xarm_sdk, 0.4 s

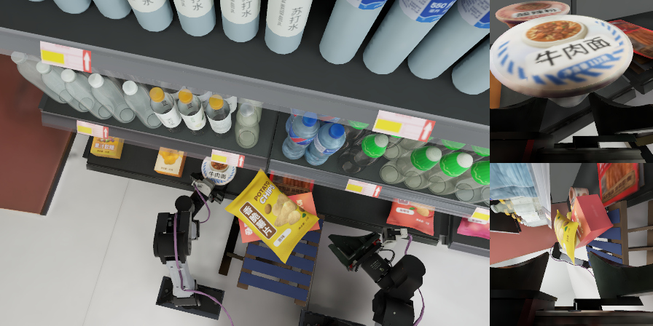R 277 -132 314, 60 72 -35, -22 -27 -93, 87. L 429 264 21, 91 -39 -14, -39 -92 0, 87. Camera 218 113 1262, 23 5 -97, 22 -97 0
right.set_servo_cartesian([276.5, -131.8, 313.5, -110.8, -0.3, -40.0])
right.set_gripper_position(846)
left.set_servo_cartesian([429.2, 264.3, 20.8, -178.7, -81.9, -24.4])
left.set_gripper_position(847)

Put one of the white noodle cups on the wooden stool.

right.set_servo_cartesian([276.5, -131.7, 313.5, -110.8, -0.3, -40.0])
right.set_gripper_position(850)
left.set_servo_cartesian([436.5, 263.3, 22.0, -176.7, -82.4, -26.5])
